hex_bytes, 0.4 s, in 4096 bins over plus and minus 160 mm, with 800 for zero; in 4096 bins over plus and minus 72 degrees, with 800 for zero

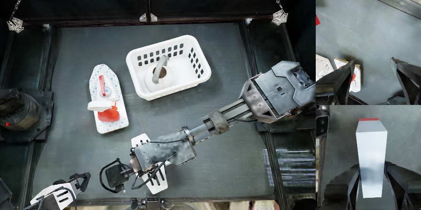R -8 663 50, 5 100 2, -39 0 92, 30. L -233 673 3, 33 87 37, -83 46 -32, 62. Camera 773, 0 94 34, 100 -1 0

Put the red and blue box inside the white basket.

7D38467DB8018008199758028047FC800804800001
